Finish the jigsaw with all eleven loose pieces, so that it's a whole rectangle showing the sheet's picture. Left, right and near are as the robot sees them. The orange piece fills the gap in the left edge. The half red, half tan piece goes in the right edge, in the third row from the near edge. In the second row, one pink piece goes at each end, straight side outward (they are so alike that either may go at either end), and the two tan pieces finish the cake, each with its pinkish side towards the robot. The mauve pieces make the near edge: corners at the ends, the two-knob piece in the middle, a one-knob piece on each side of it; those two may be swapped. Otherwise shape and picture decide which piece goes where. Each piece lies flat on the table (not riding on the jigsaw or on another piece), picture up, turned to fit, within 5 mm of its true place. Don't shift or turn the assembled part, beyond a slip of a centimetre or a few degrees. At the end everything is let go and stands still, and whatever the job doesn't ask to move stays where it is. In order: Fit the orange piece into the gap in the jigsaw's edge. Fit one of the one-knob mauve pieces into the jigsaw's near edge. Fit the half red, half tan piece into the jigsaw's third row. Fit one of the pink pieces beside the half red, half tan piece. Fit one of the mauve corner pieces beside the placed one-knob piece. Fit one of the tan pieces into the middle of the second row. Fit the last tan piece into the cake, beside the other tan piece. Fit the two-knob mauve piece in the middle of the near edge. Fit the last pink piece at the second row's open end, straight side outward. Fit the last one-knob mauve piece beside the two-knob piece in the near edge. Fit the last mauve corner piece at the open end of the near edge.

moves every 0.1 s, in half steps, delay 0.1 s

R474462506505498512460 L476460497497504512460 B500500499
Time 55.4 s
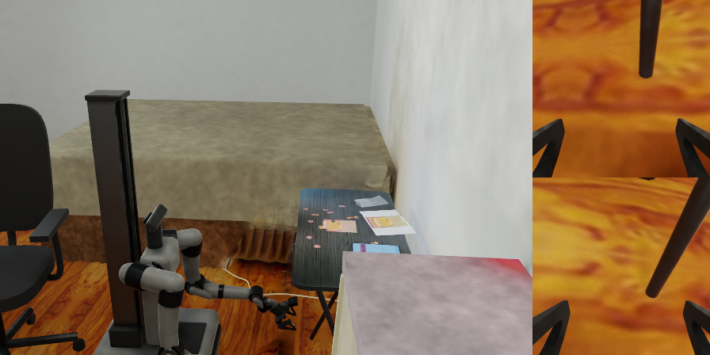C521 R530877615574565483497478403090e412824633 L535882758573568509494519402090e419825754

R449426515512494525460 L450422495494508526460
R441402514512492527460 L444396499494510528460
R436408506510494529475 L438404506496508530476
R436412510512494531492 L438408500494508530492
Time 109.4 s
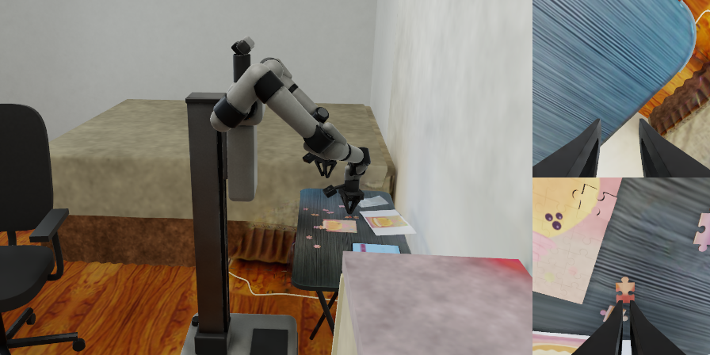C521 R581714698499600501476499597006e541620636 L564700764501600499447501585030e504590787

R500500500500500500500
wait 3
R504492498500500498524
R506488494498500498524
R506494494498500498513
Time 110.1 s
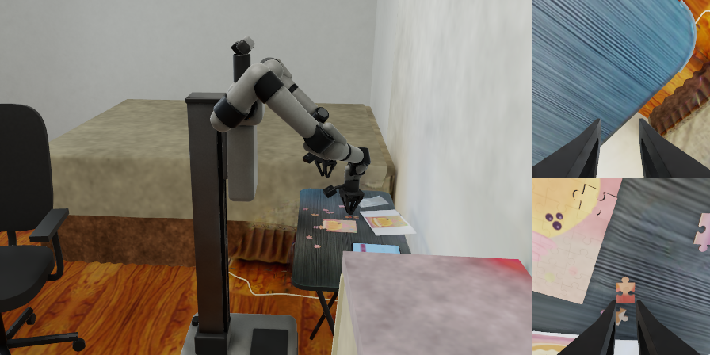C521 R581714698499600501476498597022e541620636 L564700764501600499447501585030e504590787

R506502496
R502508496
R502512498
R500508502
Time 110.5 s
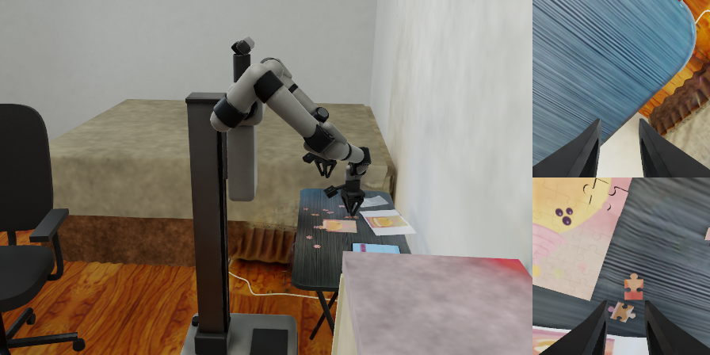C521 R582714696501600500476500597029e541620636 L564700764501600499447501585030e504590787

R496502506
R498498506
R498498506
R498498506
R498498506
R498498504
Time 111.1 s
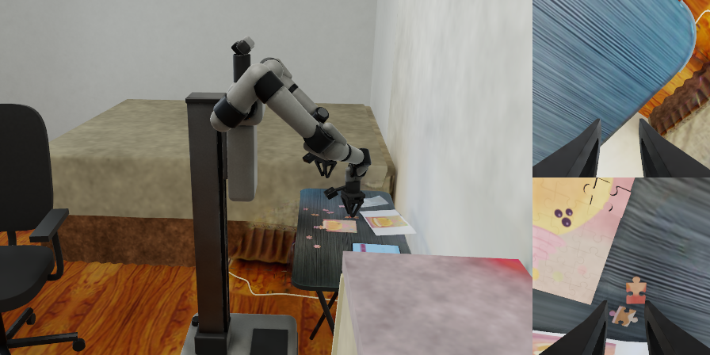C521 R582715696500600500476500597029e541620636 L564700764501600499447501585030e504590787

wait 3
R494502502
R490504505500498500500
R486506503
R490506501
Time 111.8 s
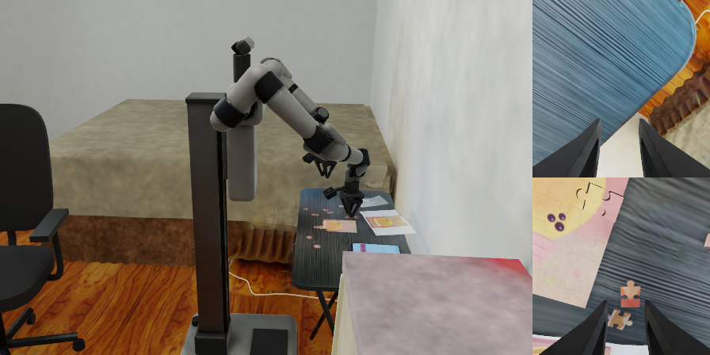C521 R580716697500600500475500597029e541621636 L564700764501600499447501585030e504590787

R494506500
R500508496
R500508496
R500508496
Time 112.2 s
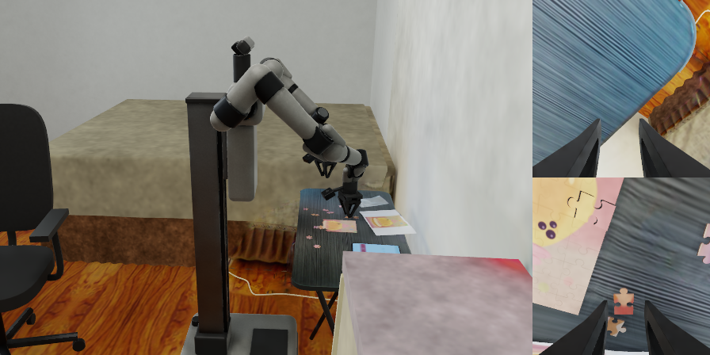C521 R579717698500600501475500597029e540621636 L564700764501600499447501585030e504590787

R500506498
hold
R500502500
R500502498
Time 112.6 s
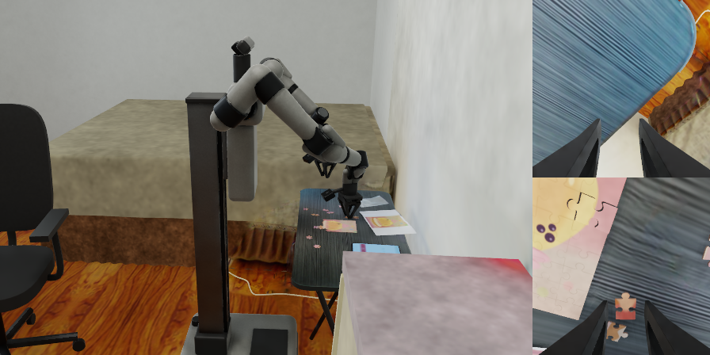C521 R579718698500600500475500597029e540622637 L564700764501600499447501585030e504590787

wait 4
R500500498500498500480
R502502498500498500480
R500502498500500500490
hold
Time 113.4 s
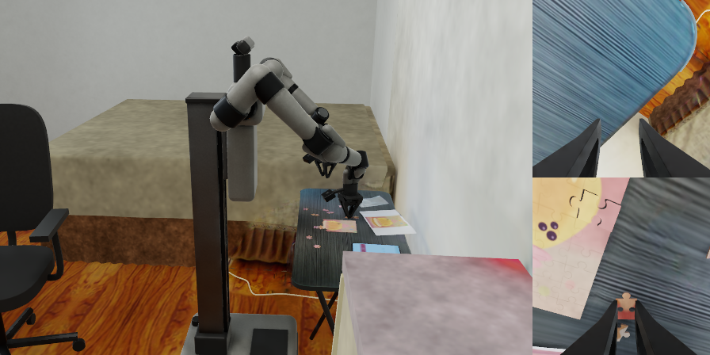C521 R580718697501600500474500597013e540622637 L564700764501600499447501585030e505590787

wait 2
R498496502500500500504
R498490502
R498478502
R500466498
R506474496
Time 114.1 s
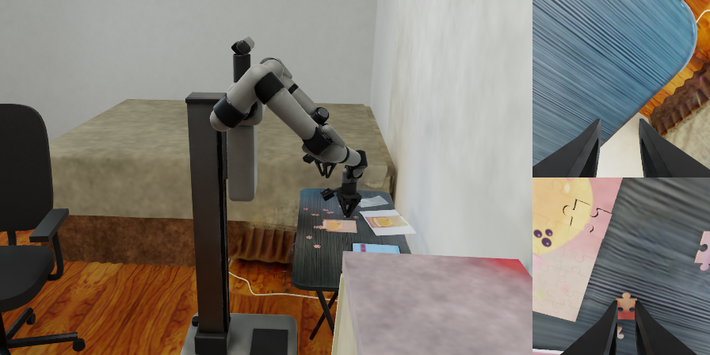C521 R578716698499600501475498597013e540622636 L564700764501600499447501585030e505590787

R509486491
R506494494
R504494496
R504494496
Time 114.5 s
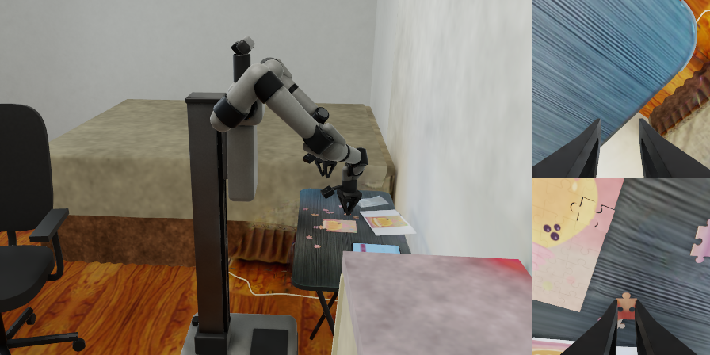C521 R579715698500600501475499597013e541620635 L564700764501600499447501585030e505590787

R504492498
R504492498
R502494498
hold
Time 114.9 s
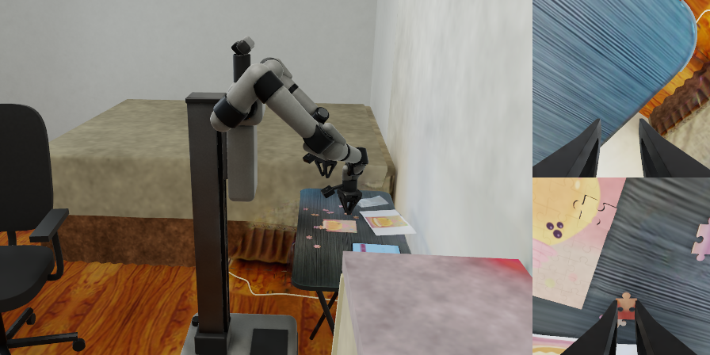C521 R579714698500600501475499597013e541620635 L564700764501600499447501585030e505590787

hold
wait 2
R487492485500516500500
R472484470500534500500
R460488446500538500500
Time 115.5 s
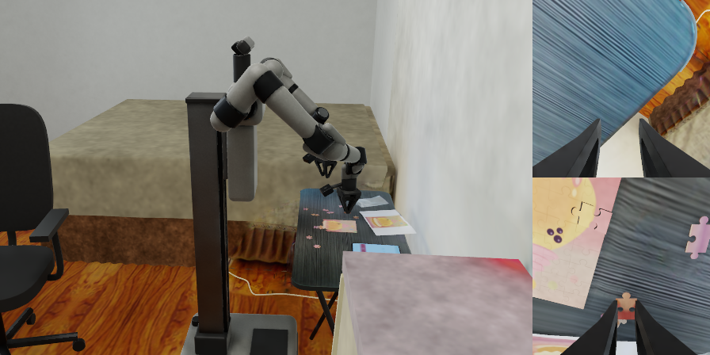C521 R577712697500600502482499598013e540620631 L564700764501600499447501585030e505590787

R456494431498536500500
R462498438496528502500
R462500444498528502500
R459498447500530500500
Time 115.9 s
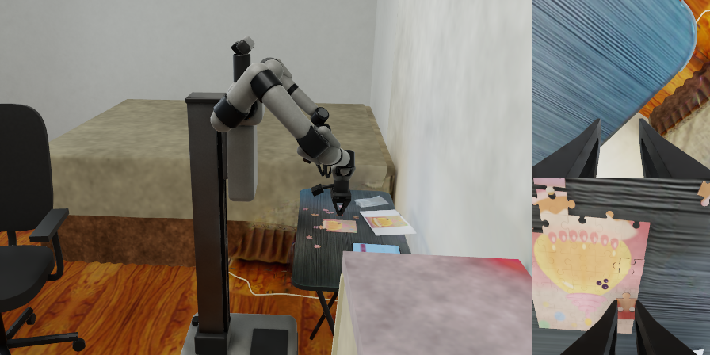C521 R569711687500600501505499600013e534618615 L564700764501600499447501585030e505590787

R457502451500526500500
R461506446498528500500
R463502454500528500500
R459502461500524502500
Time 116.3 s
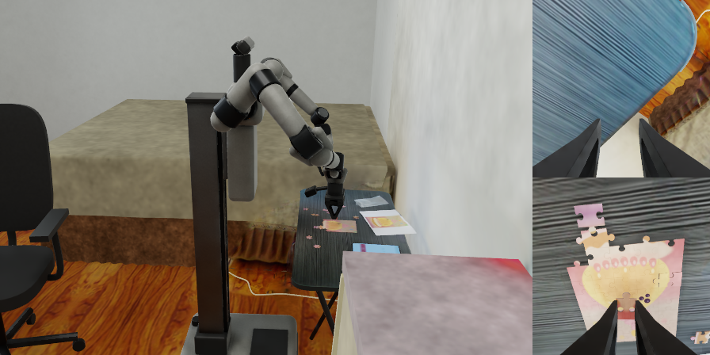C521 R562710678501600500524499597013e529615605 L564700764501600499447501585030e505590787

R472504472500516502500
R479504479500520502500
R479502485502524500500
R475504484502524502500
